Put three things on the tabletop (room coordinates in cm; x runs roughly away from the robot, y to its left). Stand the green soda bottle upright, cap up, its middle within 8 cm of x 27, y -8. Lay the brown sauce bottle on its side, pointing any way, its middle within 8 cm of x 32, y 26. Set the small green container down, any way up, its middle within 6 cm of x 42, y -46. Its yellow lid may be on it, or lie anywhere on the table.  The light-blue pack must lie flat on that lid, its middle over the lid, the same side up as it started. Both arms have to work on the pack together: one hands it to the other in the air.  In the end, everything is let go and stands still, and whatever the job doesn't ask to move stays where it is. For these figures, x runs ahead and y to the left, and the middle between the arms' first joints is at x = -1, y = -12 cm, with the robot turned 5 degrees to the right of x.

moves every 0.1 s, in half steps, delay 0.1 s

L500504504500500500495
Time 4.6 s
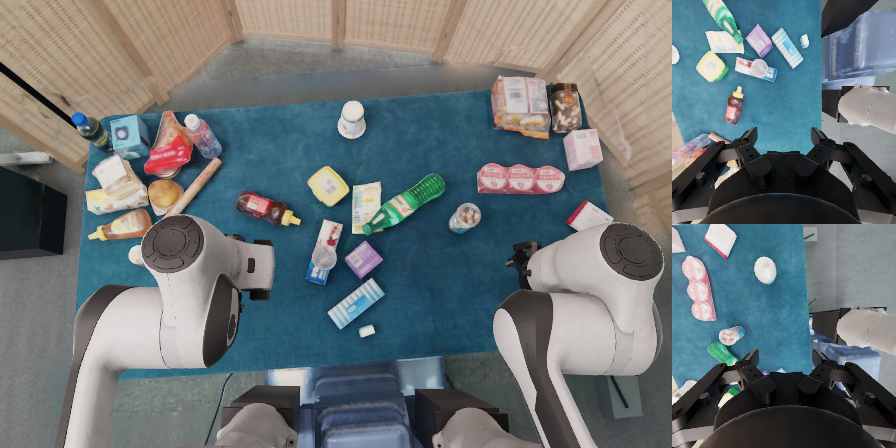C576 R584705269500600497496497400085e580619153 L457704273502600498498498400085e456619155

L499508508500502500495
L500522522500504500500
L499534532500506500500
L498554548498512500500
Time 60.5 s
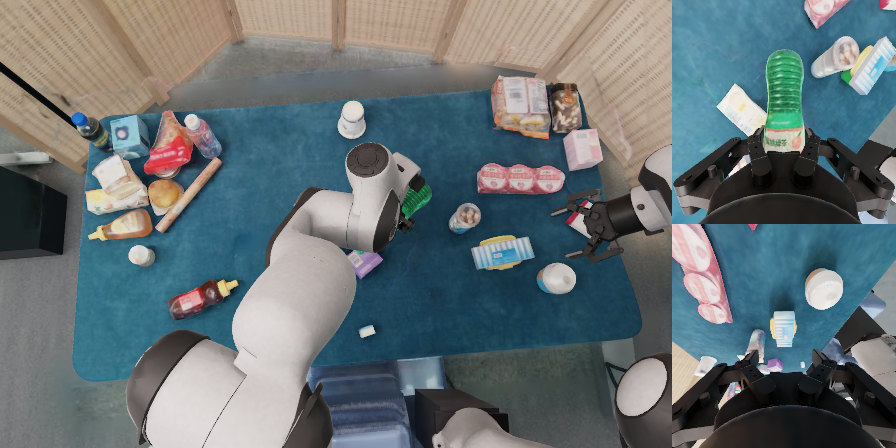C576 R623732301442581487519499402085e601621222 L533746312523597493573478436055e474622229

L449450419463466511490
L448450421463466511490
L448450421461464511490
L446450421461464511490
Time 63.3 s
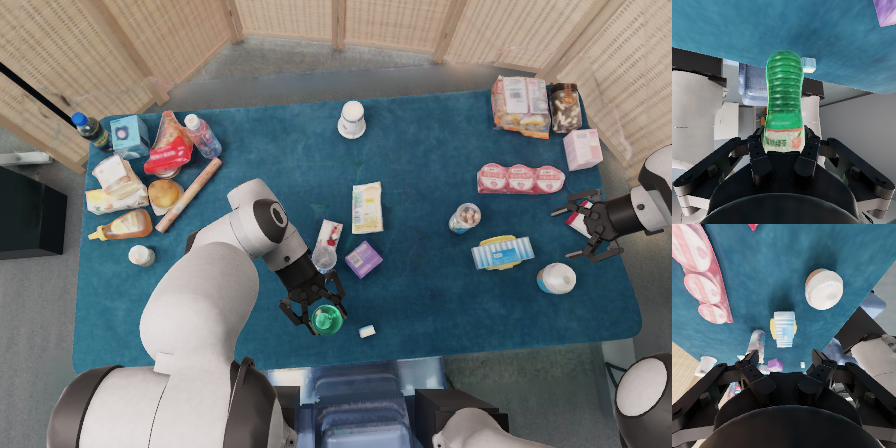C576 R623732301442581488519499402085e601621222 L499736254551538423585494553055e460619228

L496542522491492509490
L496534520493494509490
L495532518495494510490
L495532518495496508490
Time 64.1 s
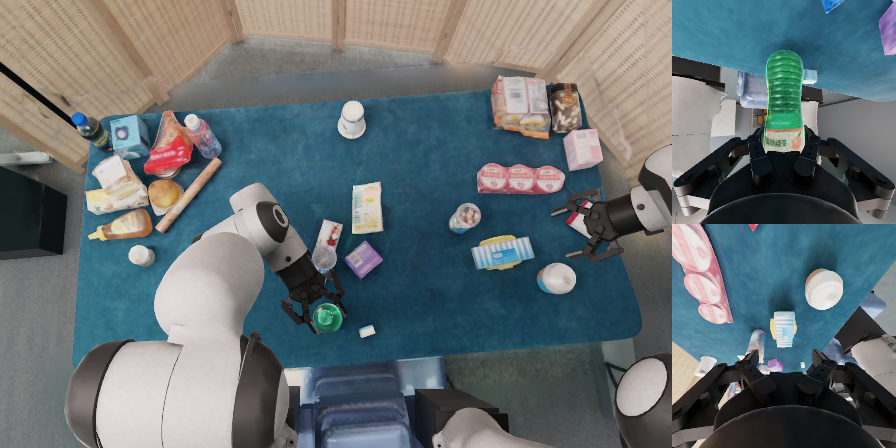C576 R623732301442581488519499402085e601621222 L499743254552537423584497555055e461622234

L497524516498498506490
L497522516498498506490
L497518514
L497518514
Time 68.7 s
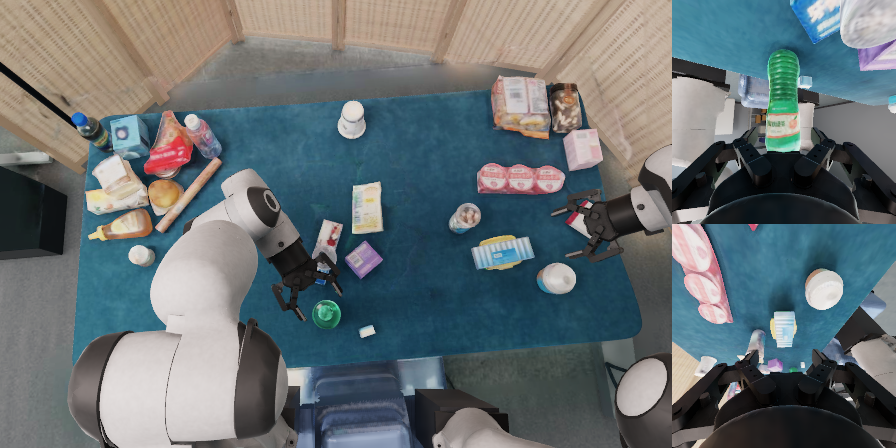C576 R623732301442581488519499402085e601621222 L495740263553537424582500557084e460624236

L468434547
L470436544
L473442538
L477458530
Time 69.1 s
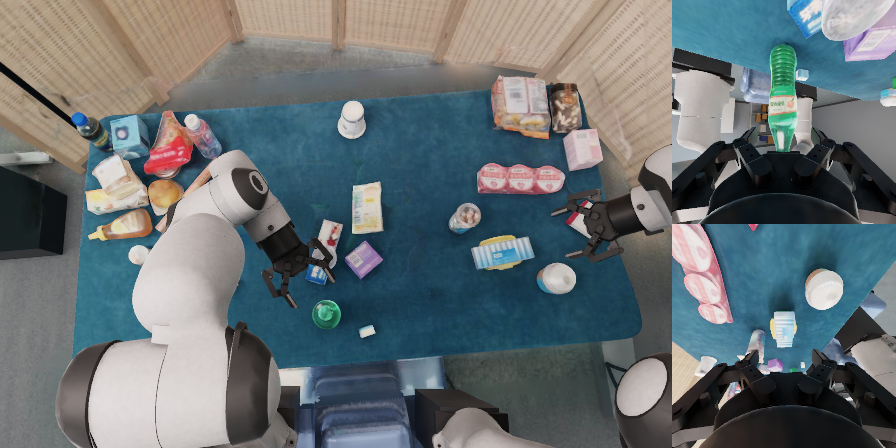C576 R623732301442581488519499402085e601621222 L491731269553537424582500557084e459623235

L482472523
L487488515
L491496509
L491500507
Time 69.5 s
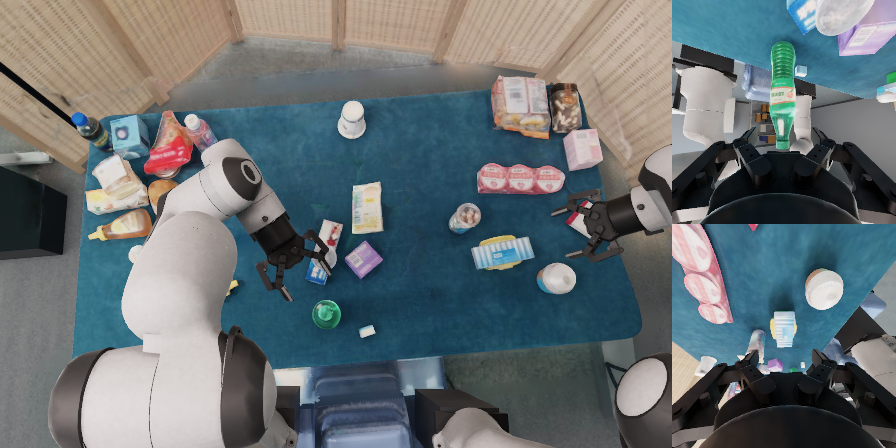C576 R623732301442581488519499402085e601621222 L489726271553538424582500557084e458622233

L493502507
L493502507
L493502507
L493502507
L495502508
L498504506
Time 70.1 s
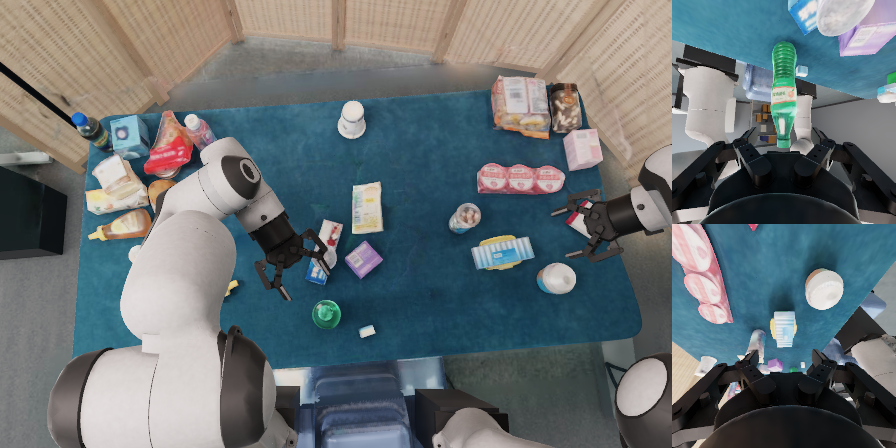C576 R623732301442581488519499402085e601621222 L488725272552538424583500556084e458622233

L502506504
L502506502
L502504500
hold
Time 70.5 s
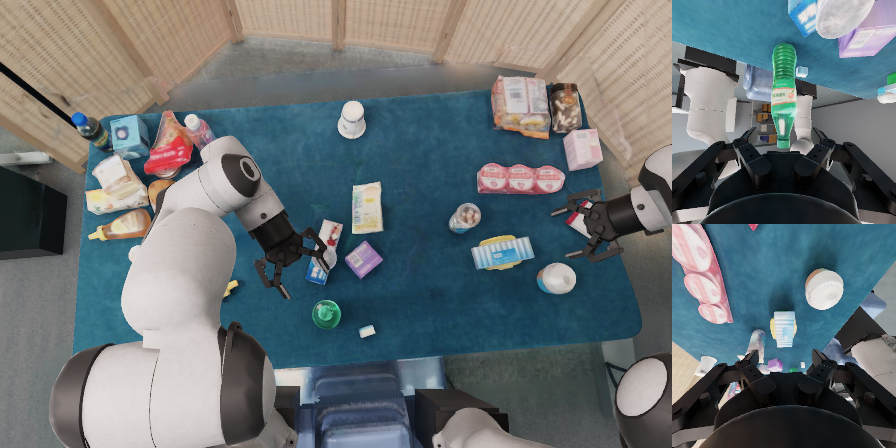C576 R623732301442581488519499402085e601621222 L488726272552537423583500556084e458623234

hold
hold
hold
hold
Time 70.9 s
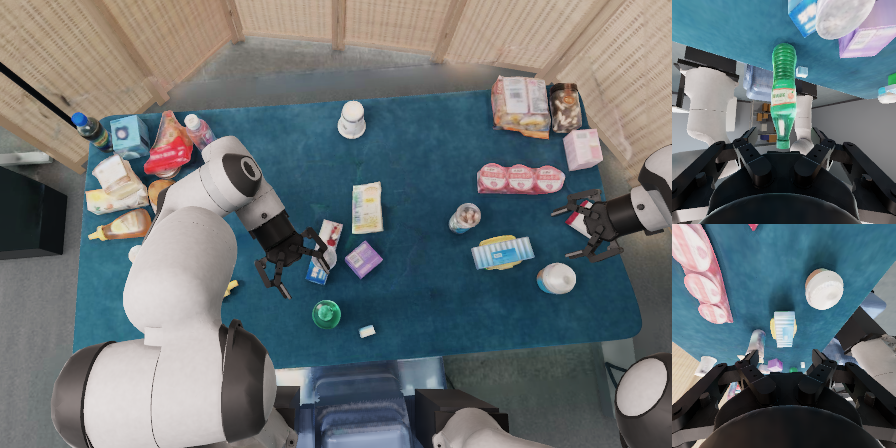C576 R623732301442581488519499402085e601621222 L488726272552537423583501556084e458623235

hold
hold
hold
hold
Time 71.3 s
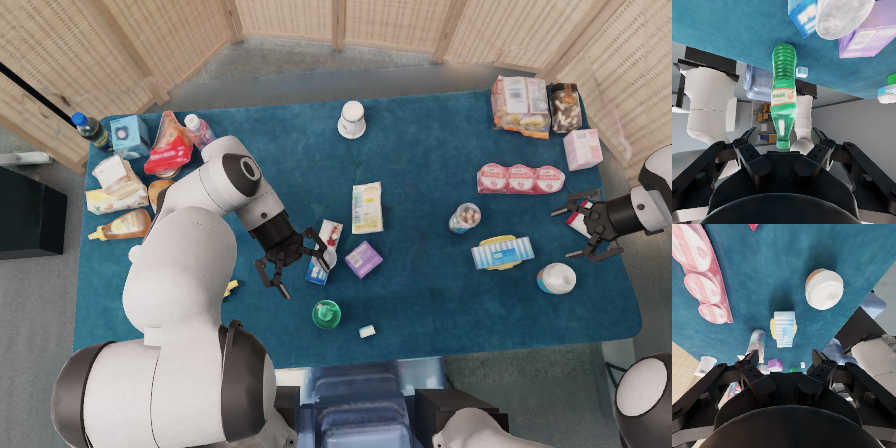C576 R623732301442581488519499402085e601621222 L488726272552537423583501556084e458623235

hold
hold
hold
hold
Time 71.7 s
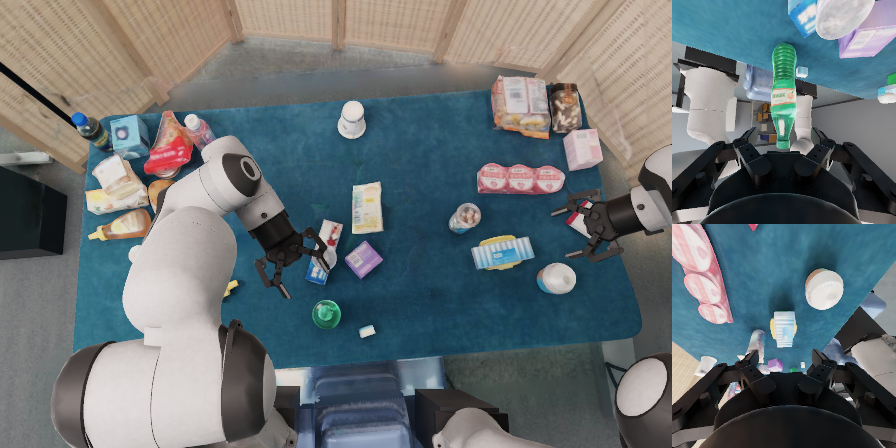C576 R623732301442581488519499402085e601621222 L488726272552537423583501556084e458623235

hold
hold
hold
hold
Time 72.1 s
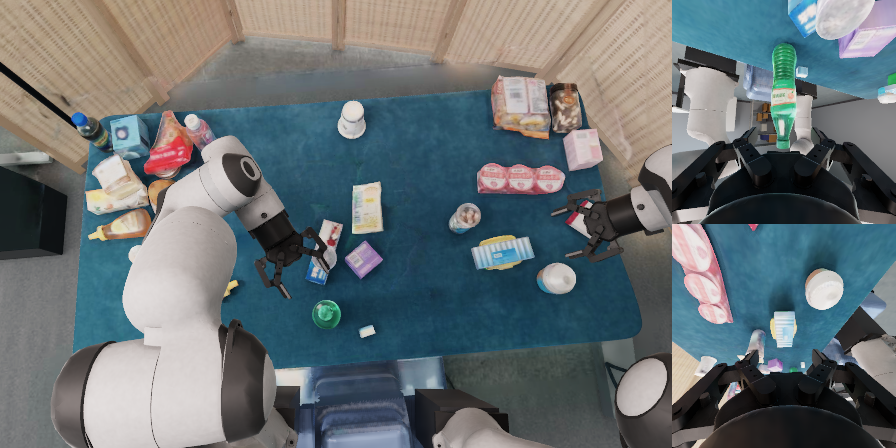C576 R623732301442581488519499402085e601621222 L488726272552537423583501556084e458623235

done
